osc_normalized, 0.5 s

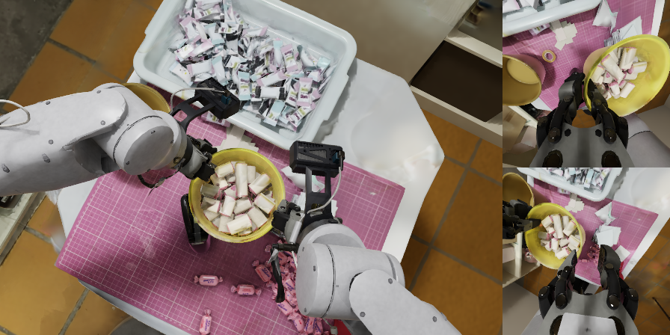R 414 5 270, 35 33 -88, 39 -90 -19, 40. L 416 170 219, 18 -27 -95, -27 -94 22, 4. Camera 288 20 1014, 20 10 -98, 46 -89 0

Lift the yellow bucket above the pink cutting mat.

[0.000, 0.000, 0.000, 0.000, 0.000, 0.000, 0.34, 0.035, -0.058, 0.004, -0.006, 0.012, -0.018, 1.00]
